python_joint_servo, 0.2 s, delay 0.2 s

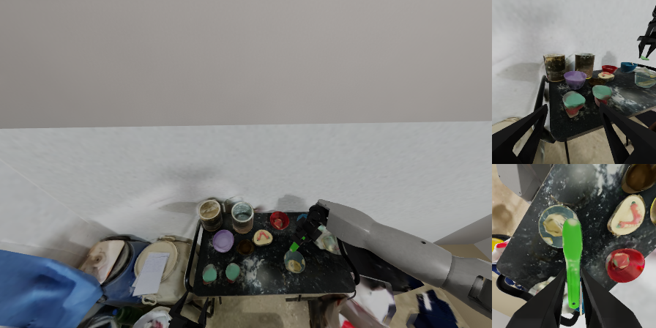R joints -36 -51 66 95 23 0 72, 466 -208 137, -13 16 -98, 78 63 0, 24. L joints -48 14 1 -99 12 -36 14, 258 248 107, 96 -28 -5, -28 -96 0, 84. Torso joints -88. Base. Camera 157 59 897, 74 0 -67, 0 -100 0
right.servo_j([-0.623, -0.894, 1.152, 1.666, 0.396, 0.004, 1.263])
right.gripper.move(0.024)
left.servo_j([-0.836, 0.242, 0.012, -1.725, 0.206, -0.631, 0.246])
left.gripper.move(0.084)
torso.move(-0.088)
base.move(0.000, 0.000, 0.000)

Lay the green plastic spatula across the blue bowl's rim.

right.servo_j([-0.676, -0.866, 1.144, 1.549, 0.383, 0.104, 1.289])
right.gripper.move(0.000)
left.gripper.move(0.085)
